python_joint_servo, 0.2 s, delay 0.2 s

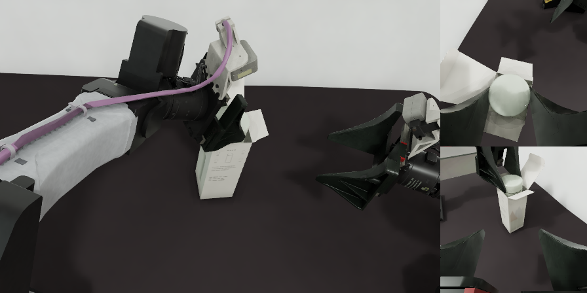R joints 23 44 18 22 -38 -2, 217 -102 208, 47 88 -5, 88 -47 -1, 87. L joints -26 79 53 -2 42 19, 295 45 196, 28 -89 -36, -95 -30 2, 59. Camera -119 194 687, 58 -20 -79, -11 -98 17
right.servo_j([0.409, 0.764, 0.321, 0.380, -0.671, -0.029])
right.gripper.move(0.087)
left.servo_j([-0.461, 1.386, 0.916, -0.040, 0.737, 0.340])
left.gripper.move(0.059)

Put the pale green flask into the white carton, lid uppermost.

left.servo_j([-0.461, 1.386, 0.916, -0.040, 0.741, 0.340])
left.gripper.move(0.070)
